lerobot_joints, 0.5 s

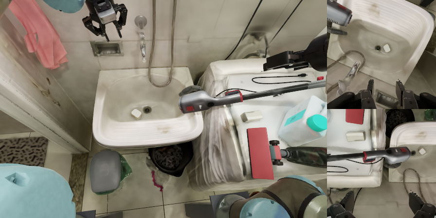R joints -72 -53 -113 -76 80 17, 372 -370 420, 49 -1 -87, 0 100 -1, 88. L joints -95 -101 -78 -80 87 -26, 608 104 354, 19 -7 -98, -35 93 -14, 40. Camera 80 6 757, 48 -10 -87, -11 -99 6
{"right_j1.pos": -71.8, "right_j2.pos": -52.6, "right_j3.pos": -112.8, "right_j4.pos": -76.5, "right_j5.pos": 80.4, "right_j6.pos": 16.6, "right_grip.pos": 100, "left_j1.pos": -94.8, "left_j2.pos": -100.9, "left_j3.pos": -78.1, "left_j4.pos": -79.6, "left_j5.pos": 86.6, "left_j6.pos": -25.5, "left_grip.pos": 46}

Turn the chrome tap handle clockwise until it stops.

{"right_j1.pos": -71.8, "right_j2.pos": -52.6, "right_j3.pos": -112.8, "right_j4.pos": -76.5, "right_j5.pos": 80.4, "right_j6.pos": 16.6, "right_grip.pos": 100, "left_j1.pos": -100.8, "left_j2.pos": -120.4, "left_j3.pos": -53.2, "left_j4.pos": -89.3, "left_j5.pos": 83.6, "left_j6.pos": -39.4, "left_grip.pos": 45}
